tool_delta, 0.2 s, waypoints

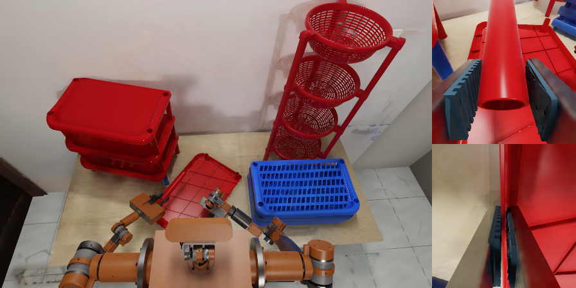R 29 1415 494, 15 97 21, -82 0 58, 3. L -250 1274 524, 59 42 69, 78 -10 -62, 31. Camera 1444, 1 83 56, 100 -2 0

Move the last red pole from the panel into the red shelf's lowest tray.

R496498502501500501497 L483474446512501496470
